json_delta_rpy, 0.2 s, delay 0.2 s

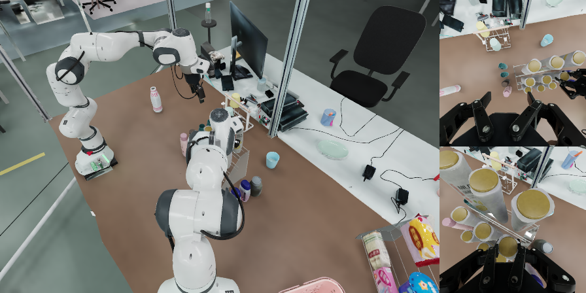R 511 -65 294, 34 21 -92, 54 -84 1, 43. L 515 178 450, 15 -3 -99, -16 -99 1, 88. Camera -54 -692 1262, 42 51 -76, 78 -63 0

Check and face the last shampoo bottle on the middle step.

{"right": {"position": {"x": 0.5, "y": 0.2, "z": -5.8}, "grip": 0.03}, "left": {"grip": 1.00}}
